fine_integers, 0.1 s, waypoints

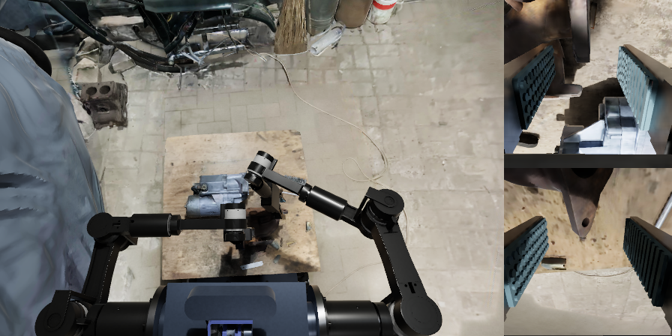R 390 -153 95, -2 -34 -94, 100 -6 0, 52. L 281 18 138, 21 2 -98, -5 100 1, 44. Camera 68 -48 1346, 37 1 -93, -1 -100 -2
38975,-15339,9474,21023,19730,-3710,5191,28064,1826,13833,-682,29328,156,4374

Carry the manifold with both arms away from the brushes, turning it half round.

38775,-15337,9474,20999,19744,-3702,5462,28062,1426,13633,-668,29334,173,4424
